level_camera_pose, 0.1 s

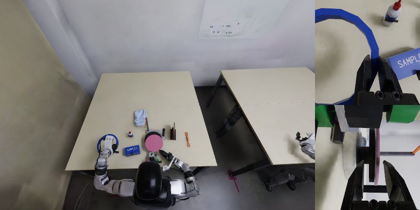R 10 1011 326, -83 2 56, -1 -100 1, 28. L -331 939 351, 12 74 67, 99 0 -17, 12. Camera 1072, -1 79 62, 100 2 0
R502753332417502556499400501028 L417735338512574567599500483012

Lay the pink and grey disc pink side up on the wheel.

R504751331417498556502400499028 L417735338512573567599500483000
